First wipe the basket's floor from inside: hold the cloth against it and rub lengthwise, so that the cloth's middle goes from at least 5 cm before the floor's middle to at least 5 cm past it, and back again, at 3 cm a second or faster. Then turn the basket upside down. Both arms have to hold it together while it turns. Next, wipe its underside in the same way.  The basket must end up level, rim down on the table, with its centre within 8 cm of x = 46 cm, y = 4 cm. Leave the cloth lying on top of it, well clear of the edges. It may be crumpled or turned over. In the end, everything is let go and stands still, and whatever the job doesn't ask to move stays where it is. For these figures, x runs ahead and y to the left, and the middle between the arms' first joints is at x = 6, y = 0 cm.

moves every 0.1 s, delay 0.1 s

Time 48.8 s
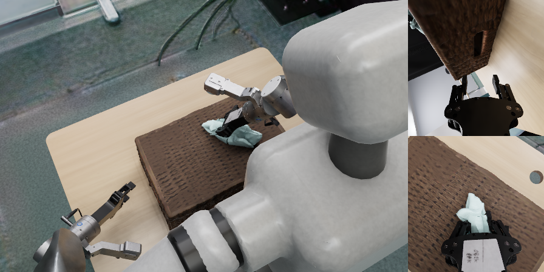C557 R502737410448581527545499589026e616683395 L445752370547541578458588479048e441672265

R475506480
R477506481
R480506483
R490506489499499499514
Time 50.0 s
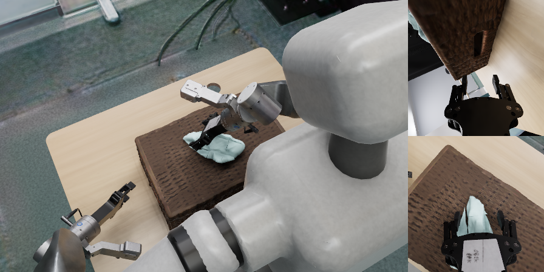C557 R491732403448582525544500590069e603686396 L445752370547541578458588479048e441672265

R509464504502500503500
R513470503501500503500
R513472503502500503500e516484511
R509483502e511486509
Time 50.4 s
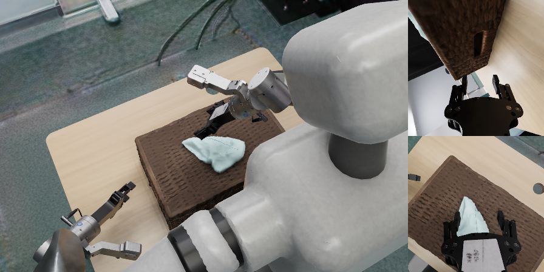C557 R495720403446580526544501590069e606684398 L445752370547541578458588479048e441672265

R503492503
R500498501
R499498500
R499498501
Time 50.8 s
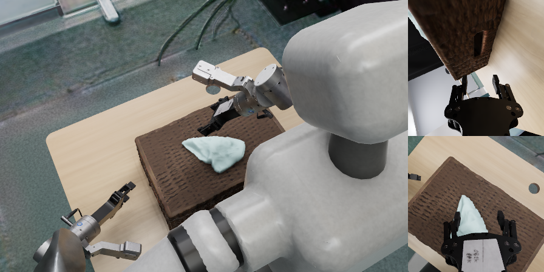C557 R496718404445579527544500590069e609681400 L445752370547541578458588479048e441672265

R499497501
R499498501
hold
hold
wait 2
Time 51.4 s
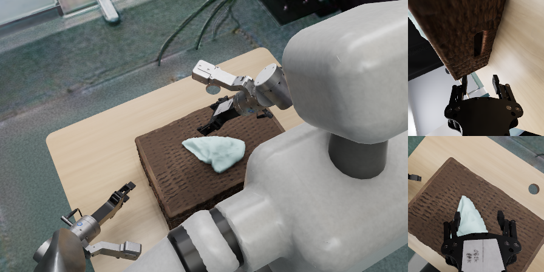C557 R496717404445579527544500590069e608681400 L445752370547541578458588479048e441672265

hold
hold
hold
hold
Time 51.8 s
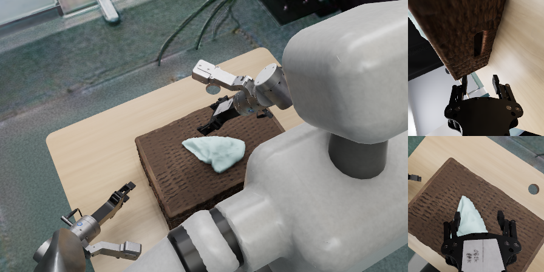C557 R496717404445579527544500590069e608681400 L445752370547541578458588479048e441672265

hold
hold
hold
hold
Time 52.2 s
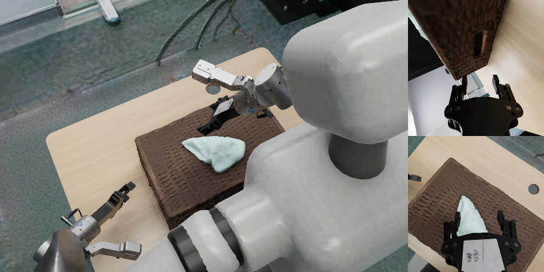C557 R496717404445579527544500590069e608681400 L445752370547541578458588479048e441672265

done
